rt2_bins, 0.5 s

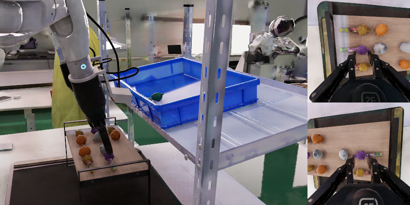R 507 -33 240, 27 21 -94, 1 -98 -21, 31. L 497 200 229, 26 -15 -95, 1 -99 15, 31. Camera 349 -890 620, 32 91 -27, 94 -33 0

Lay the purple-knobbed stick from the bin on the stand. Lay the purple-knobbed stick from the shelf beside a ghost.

0 132 65 185 126 126 125 130 124 167 174 128 130 128 130
